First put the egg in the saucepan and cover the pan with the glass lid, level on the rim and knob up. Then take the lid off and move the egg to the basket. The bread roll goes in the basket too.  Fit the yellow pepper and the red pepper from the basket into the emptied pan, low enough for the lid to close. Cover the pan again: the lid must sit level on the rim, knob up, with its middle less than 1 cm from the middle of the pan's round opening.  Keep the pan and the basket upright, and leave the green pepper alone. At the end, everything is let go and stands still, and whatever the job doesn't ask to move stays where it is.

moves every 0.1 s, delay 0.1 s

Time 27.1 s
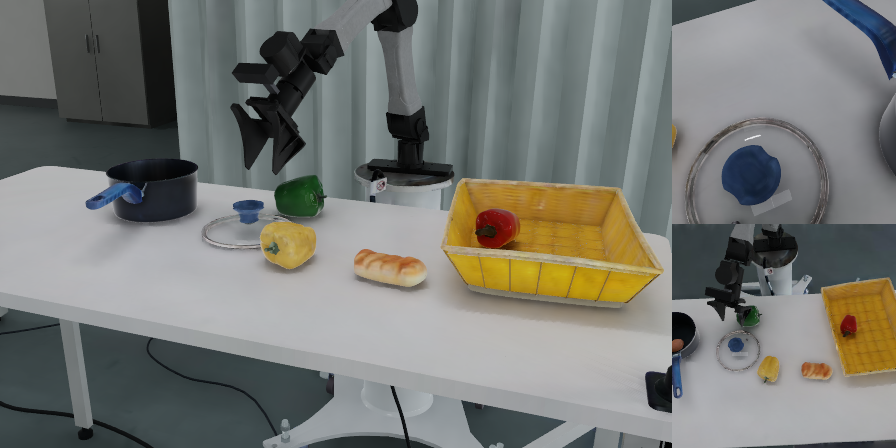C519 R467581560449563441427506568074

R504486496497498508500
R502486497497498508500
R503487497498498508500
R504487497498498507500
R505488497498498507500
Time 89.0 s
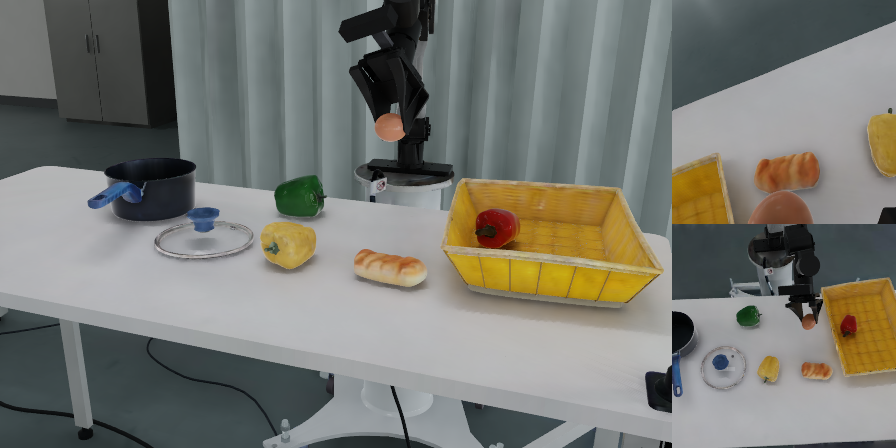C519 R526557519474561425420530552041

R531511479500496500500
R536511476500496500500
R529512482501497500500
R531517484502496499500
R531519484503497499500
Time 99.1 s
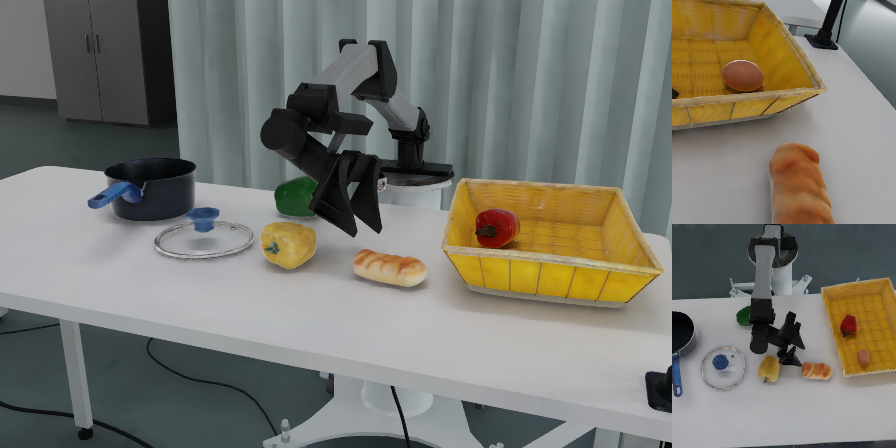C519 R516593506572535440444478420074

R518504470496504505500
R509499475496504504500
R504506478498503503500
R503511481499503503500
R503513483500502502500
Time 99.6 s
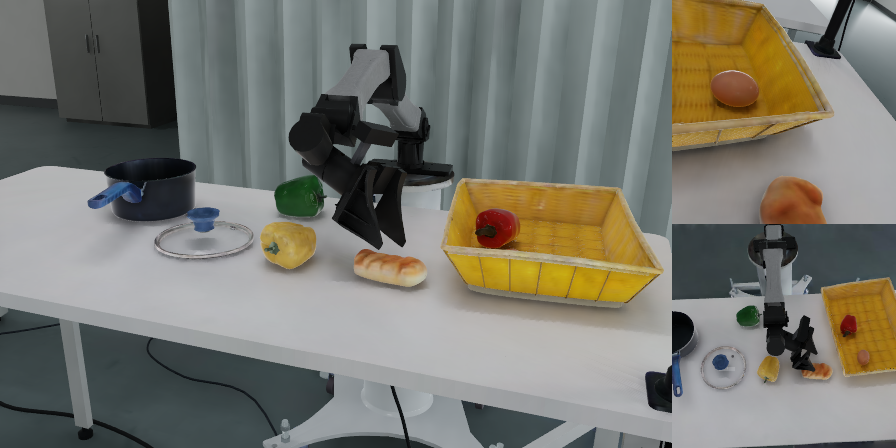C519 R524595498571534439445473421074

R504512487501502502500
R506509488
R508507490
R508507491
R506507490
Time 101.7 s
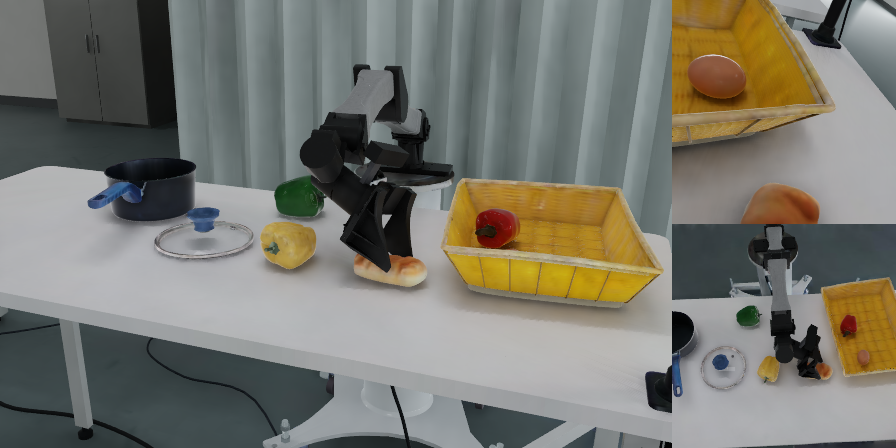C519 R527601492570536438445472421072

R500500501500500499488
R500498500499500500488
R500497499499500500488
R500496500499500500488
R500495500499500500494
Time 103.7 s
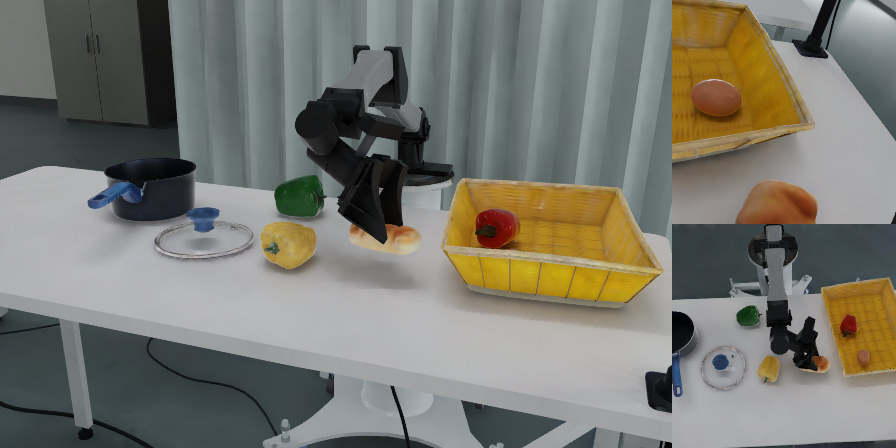C519 R524591495568536436442473423048

R495493499
R495493499
R496492498
R497492498
R499493498
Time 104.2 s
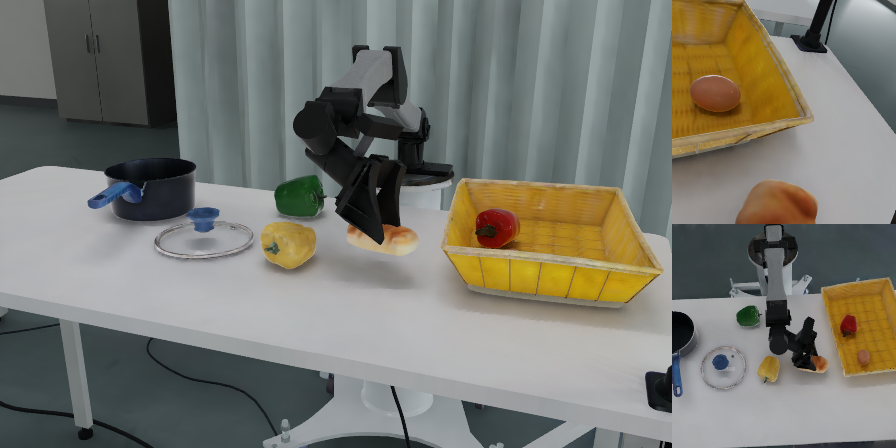C519 R523591495567537436441474423048

R500495498
R501495499
R501496499
hold
hold
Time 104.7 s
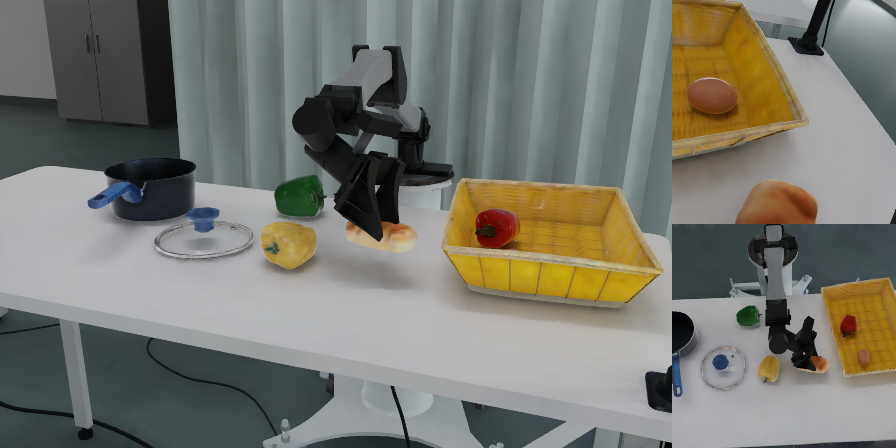C519 R523590495567537435441473424048

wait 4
R506485499499502501500
R511472498499504501500
R515454498499507502500
R518442495498509503500
R522439495498511502500
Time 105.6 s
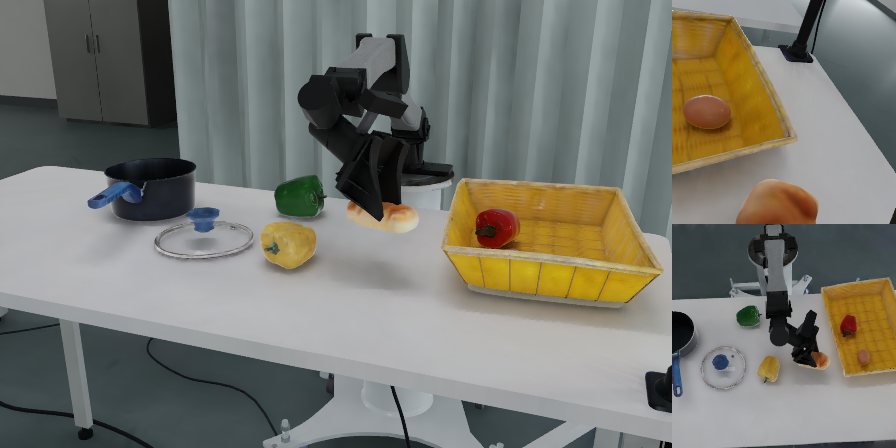C519 R524579495563538432438471427047

R522441496499513501500
R522446496500516500500
R521449496501517500500
R524451495501518499500
R528452496500519498500
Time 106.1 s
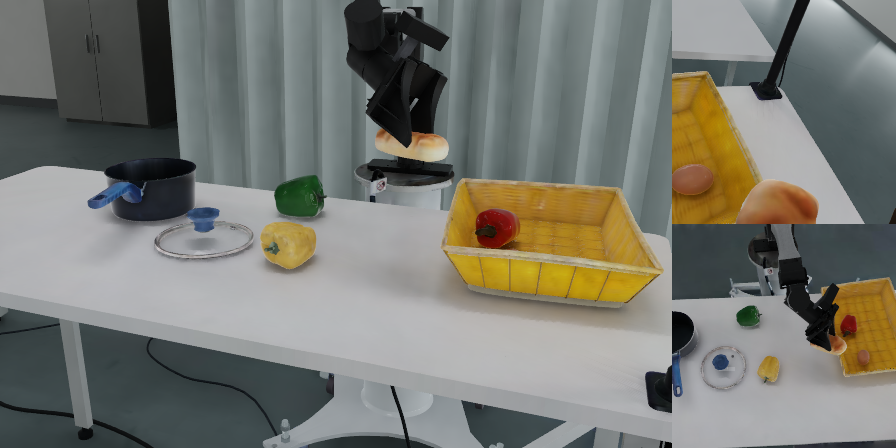C519 R534552494551536422429465438047

R532466499502519497500
R534478501502518496500
R531496499503515496500
R526511497503513497500
R521527494503511497500
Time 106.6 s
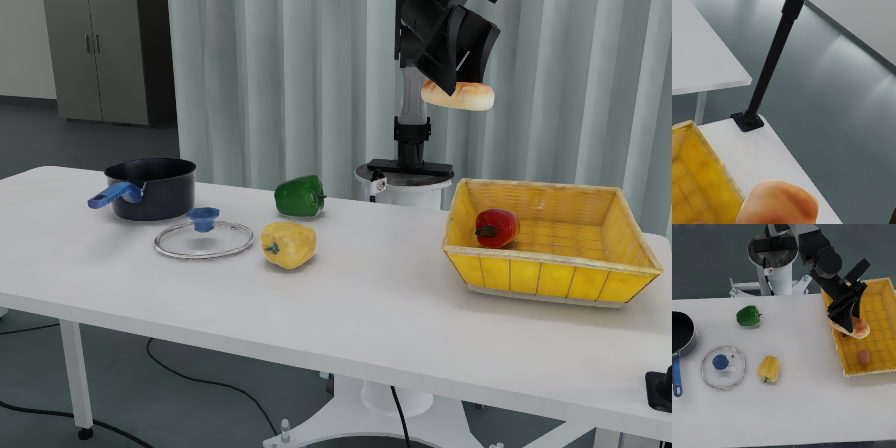C519 R549536495538533413420465452047

R519536492502510497500
R521540492502508498500
R525537491499506498500
R528532491497506498500
R529530492496506498500
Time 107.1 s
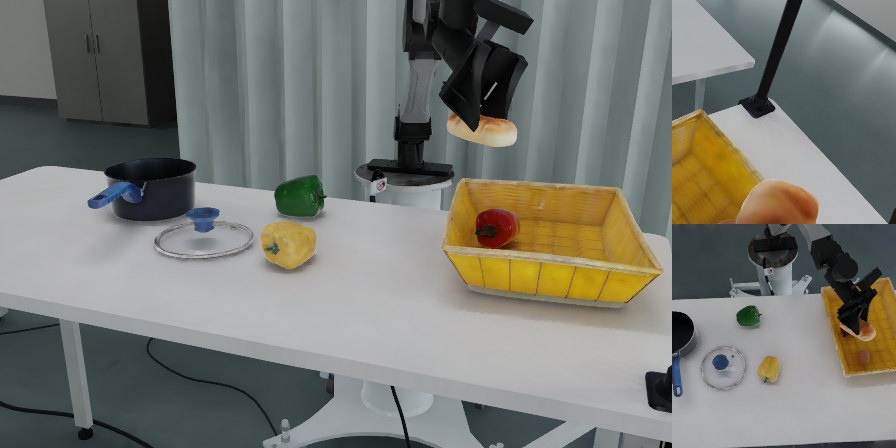C519 R558551495530538413415469457047

R527525491496506498500
R526525491496506497500
R526528490497507497500
R527536491498507497500
R529543490500508497500
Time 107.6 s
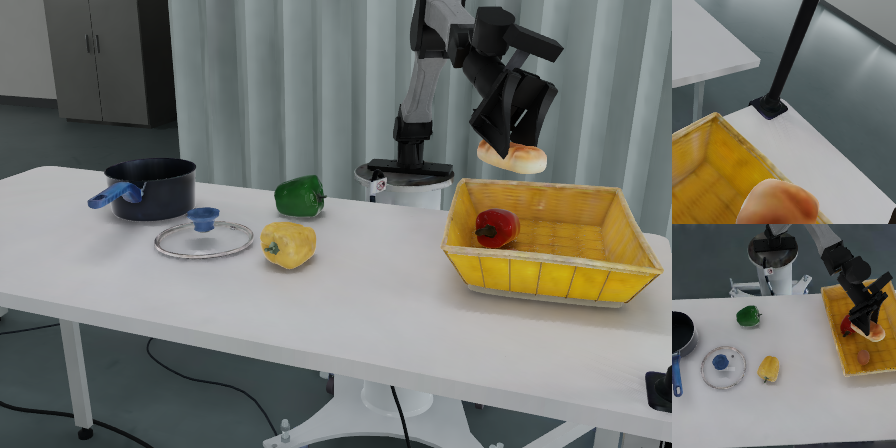C519 R570559494526535410413469462047

R531551489502509497500
R531560488503510497500
R530571487506512498500
R528576486507513498500
R527573486507514498500
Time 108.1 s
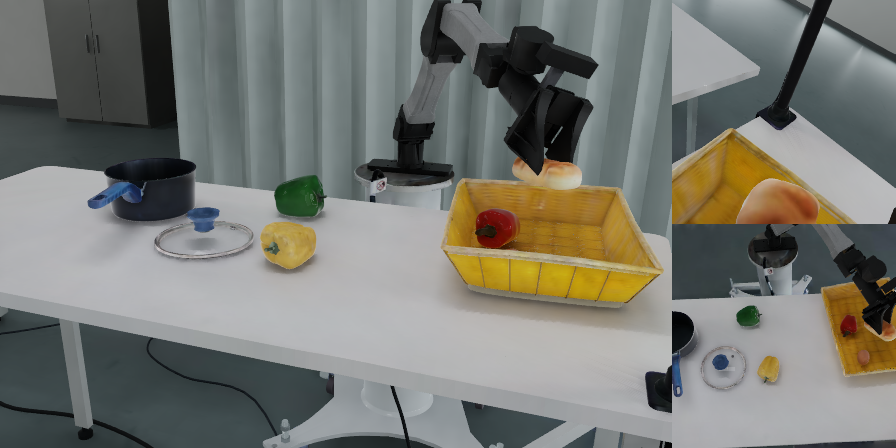C519 R583567492519532407409471471047

R523562484504514498500
R519549484501514497500
R515542485500512497500
R509537488501510498500
R505539489501508499500
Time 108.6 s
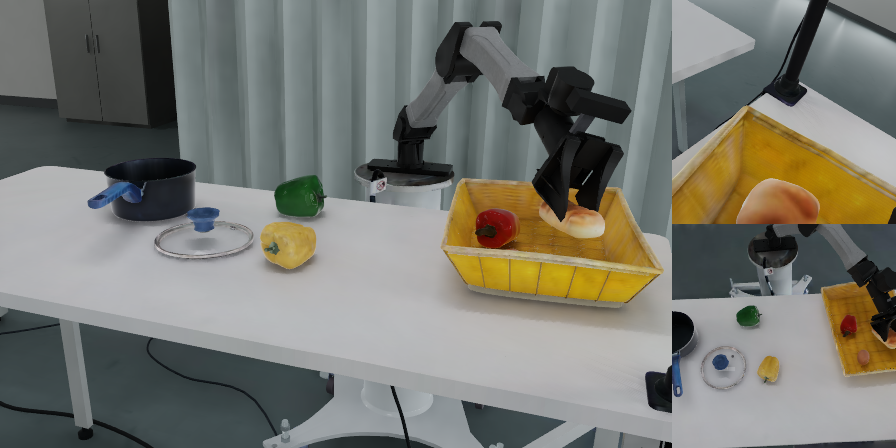C519 R591581489508536407405474482047

R504541491502506499500
R504543492503505500500
R506544493503504500500
R507542494503503500500
R507538496503502500500
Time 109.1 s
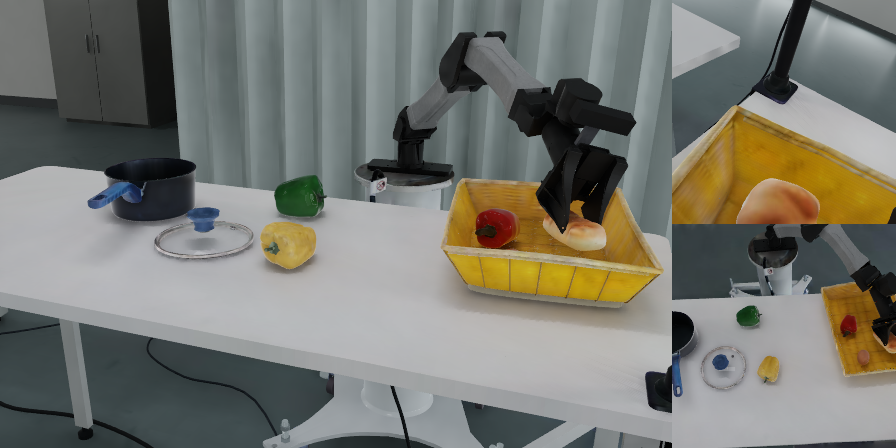C519 R591585486501534406404475489047

R507537496503502500500
R506537496503502500500
R505539495503502501500
R505540497503501501500
R505540498504501501500
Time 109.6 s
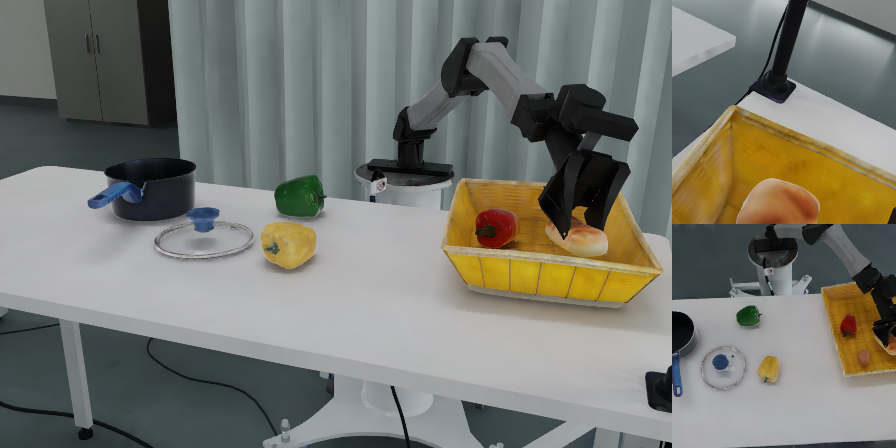C519 R592587485500534406403475492047

R505537499504500501500
R506535499503500501500
R506534499503500501500
R506534499503500501500
R505532500504500501500
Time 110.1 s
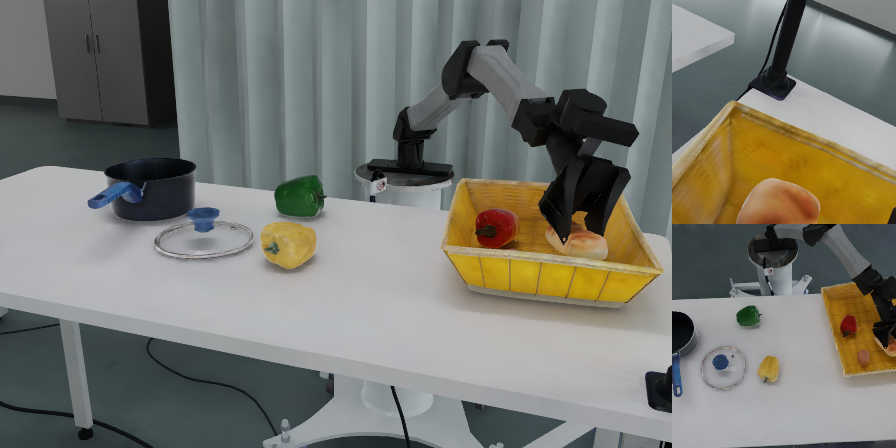C519 R592589484499534406403475492047

R503525501503500501500
R501512501
hold
R499495499
R499495499
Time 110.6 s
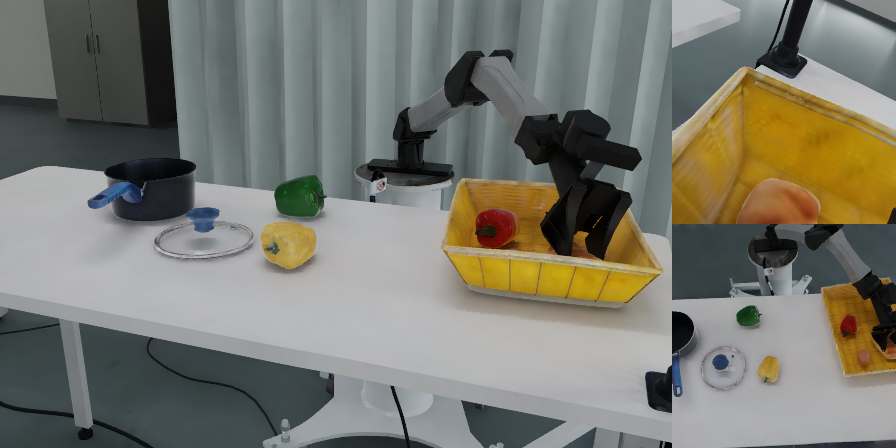C519 R593598485499537407404474491047

R499496499
R499496499
R499496500
R500496500
R500497500
R499497500
R499497500
R499497500
R500497500
R500497500
R500497500
R499498500
R500498500
R500498500
R500498500500500499517
R500498500500500499517
R500498500500500500511
R501498500
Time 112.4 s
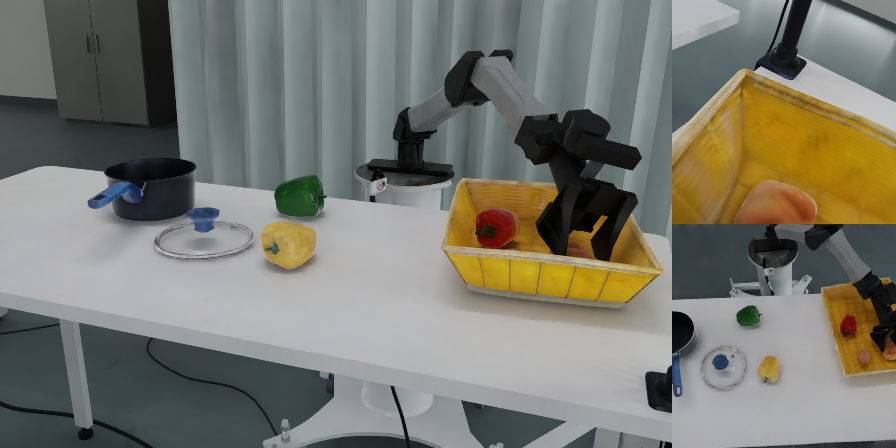C519 R593598485499537407404475491064

R500498500
R500498500
R500498500
R500494506501503500500
R500490513502506500500
R499485520503509500500
R500483526504511500500
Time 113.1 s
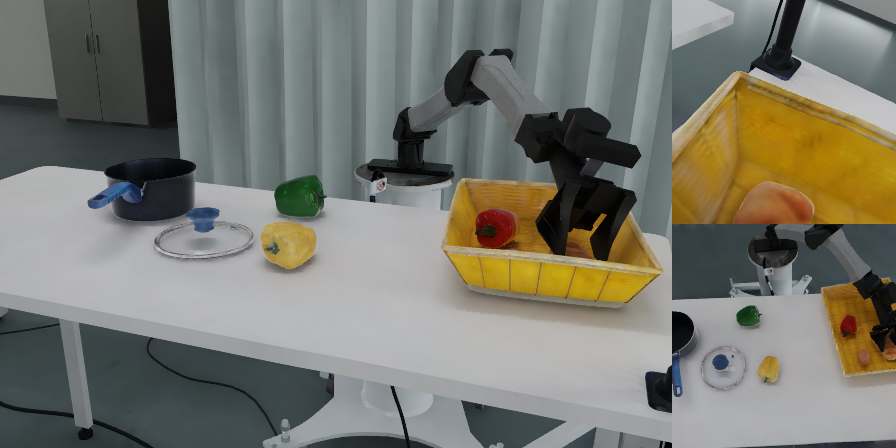C519 R593596485496536407403475495063

R498485531506513501500
R495490534507516502500
R489493542509520503500
R485493548510523505500
R484496553510525506500
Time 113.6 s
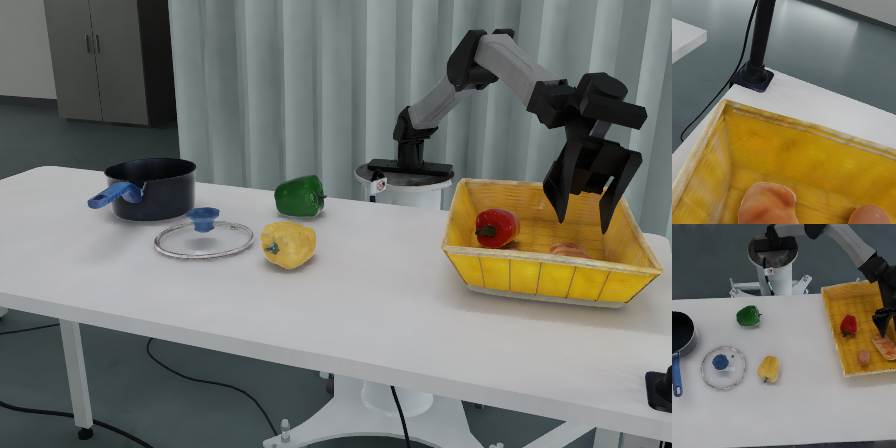C519 R594583494481536409403477511063

R483497555509527507500
R485502545508521506500
R485507547507521507511
R484507548506523508511
R485504542504520507506
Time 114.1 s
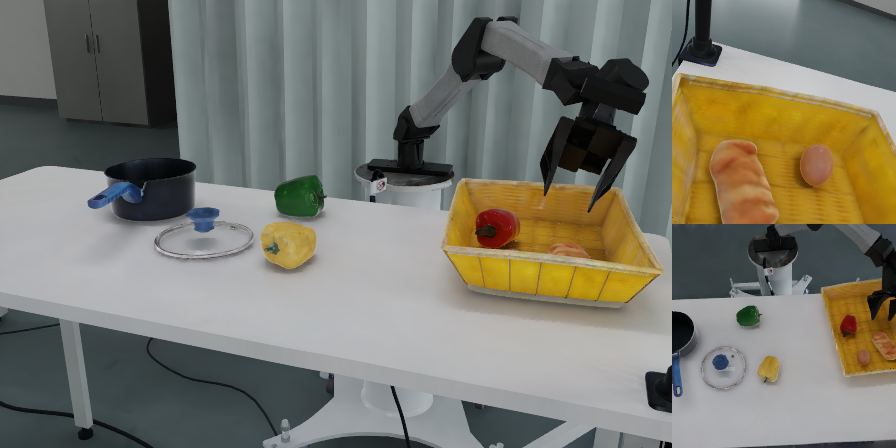C519 R592579510457540419410471534072

R488504542502519508500
R490506538501517508500
R489507536501517508500
R491507526501513507500
R492515522502511508500
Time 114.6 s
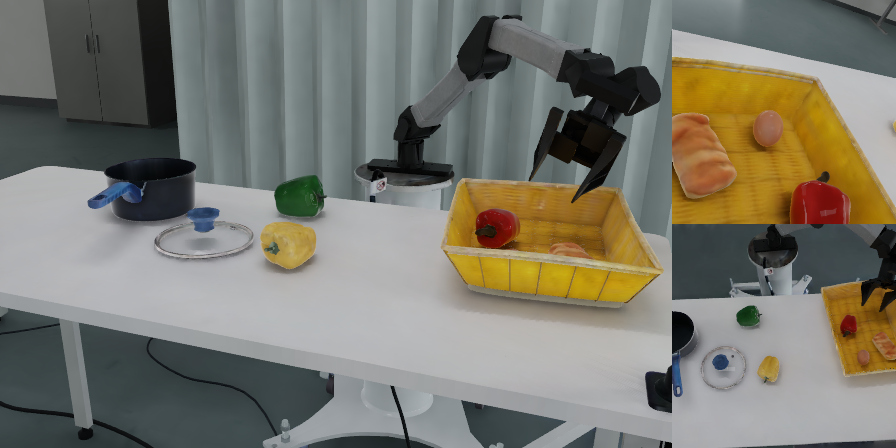C519 R590575523438535430422468554074

R491527521504510509500
R492535520506509510500
R494535519507507510500
R496529516507505509500
R496525515506505508500
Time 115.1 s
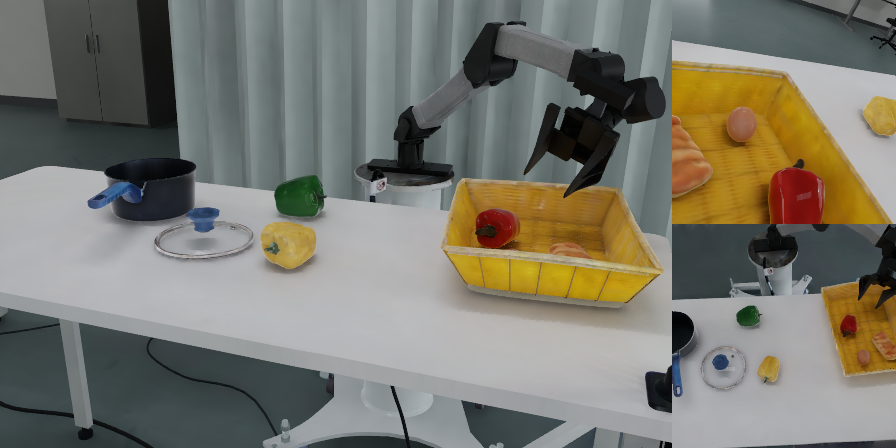C519 R589578528430532436429466561074

R496523514505505508500
R495525514505505508500
R495526515506504508500
R496526512507502508500
R497523509506501507500
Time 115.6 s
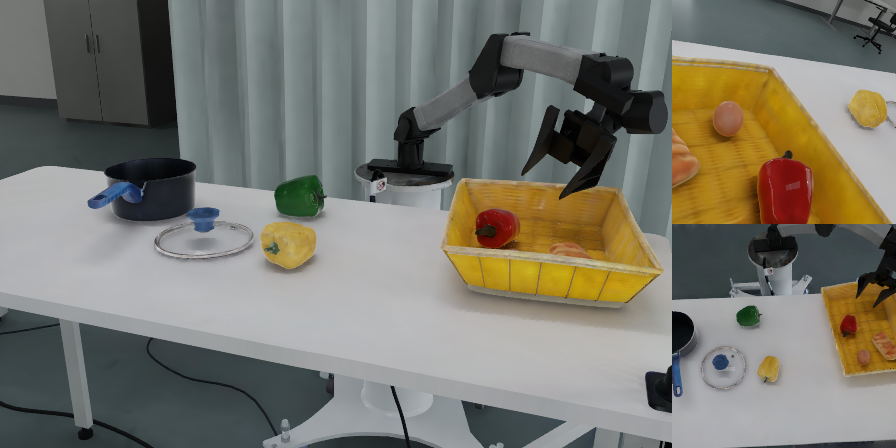C519 R588579531426529440433465566074

R498521506506500506500
R499520505505500505500
R499520505506500505500
R499520505506500505500
R500519504505500505500
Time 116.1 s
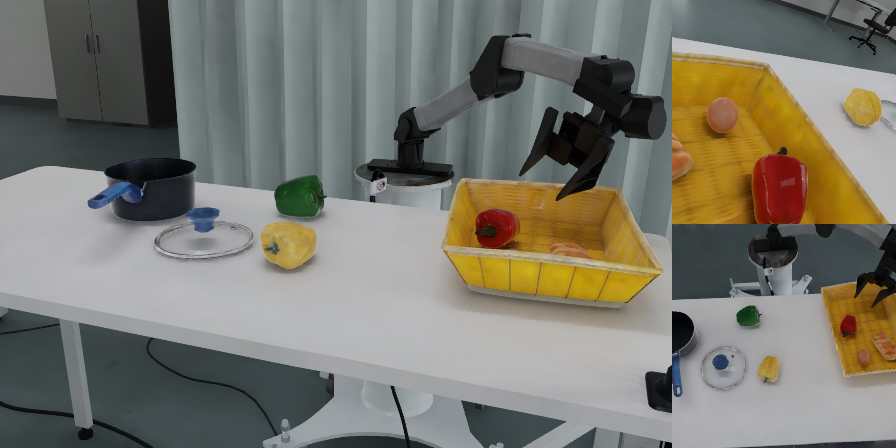C519 R588580532424528441435463566074

R500513503504500503500
R500504501
R500497499
R500495499
R500497499
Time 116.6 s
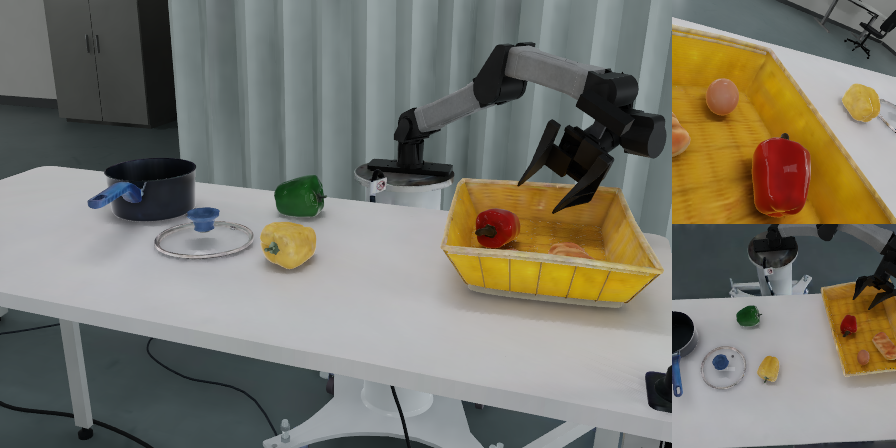C519 R588585533423528442436457564074

R500497499
R500497499
hold
hold
hold
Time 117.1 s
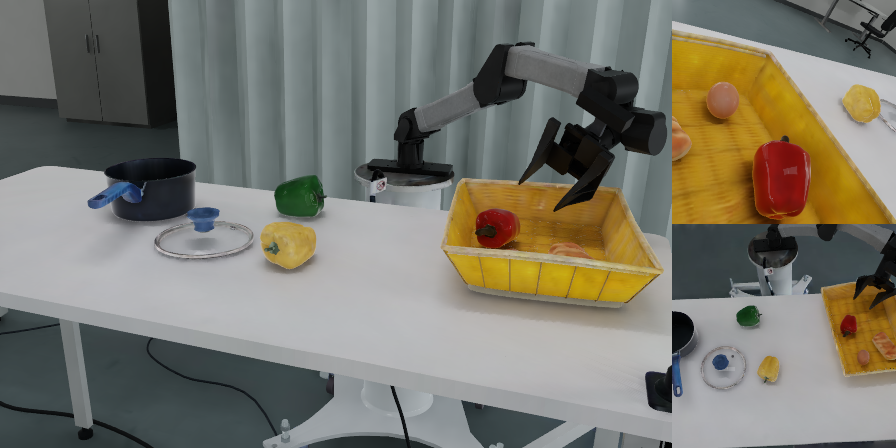C519 R588584533424528442436458564074

hold
R493503497
R488505493
R484506490
R481499485497500498500
R480491481495500496500
R481489479494500496500
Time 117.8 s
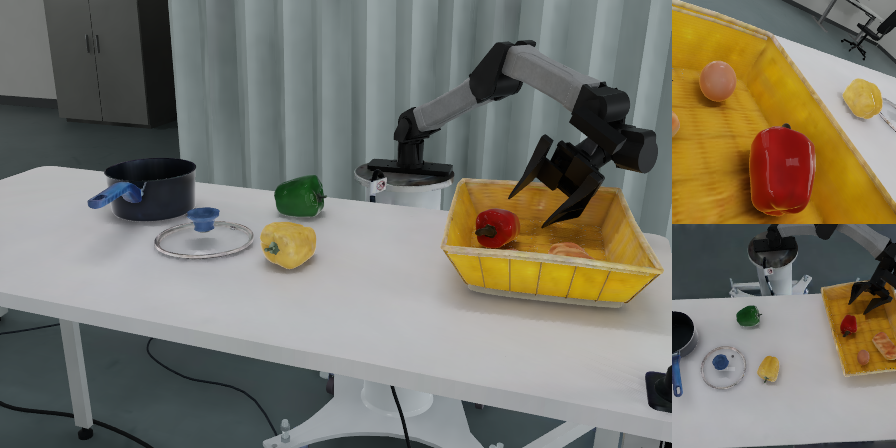C519 R583591532422528444438453562074

R483491477494499496500
R482497478495499497500
R481500479496498497500
R480500478496498497500
R483497479496498496500
